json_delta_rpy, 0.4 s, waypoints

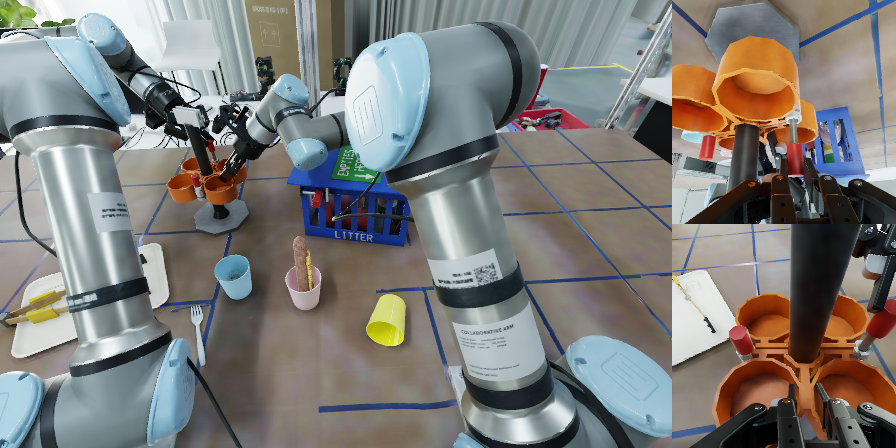R 599 234 150, 11 66 -75, 99 -17 1, 22. L 670 276 215, -38 -68 -63, 86 -51 2, 16. Camera -144 -25 651, 73 -3 -68, -6 -100 -2

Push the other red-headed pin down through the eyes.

{"right": {"position": {"x": -0.1, "y": -0.1, "z": 0.2}, "grip": 0.00}, "left": {"position": {"x": -0.1, "y": -0.1, "z": -14.6}, "rotation": {"roll": -0.2, "pitch": 0.2, "yaw": 0.0}, "grip": 0.00}}
